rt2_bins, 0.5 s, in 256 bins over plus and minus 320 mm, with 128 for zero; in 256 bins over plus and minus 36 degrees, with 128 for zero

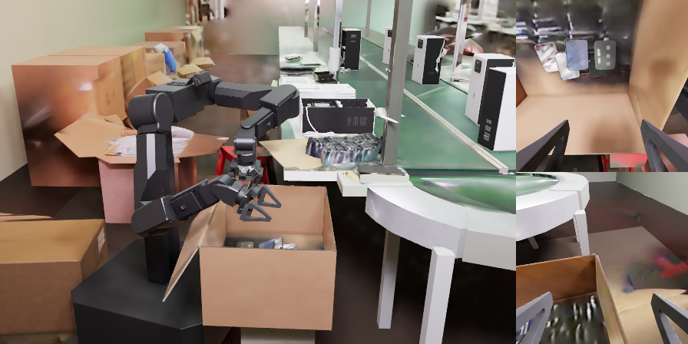R 488 -346 25, 94 2 -34, 2 -100 1, 99. L 298 -78 -22, -4 11 -99, -96 -27 1, 74. Camera 902 -1604 631, -32 88 -34, 94 34 0

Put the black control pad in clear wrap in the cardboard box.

0 128 128 128 128 128 128 2 128 129 142 128 129 129 66
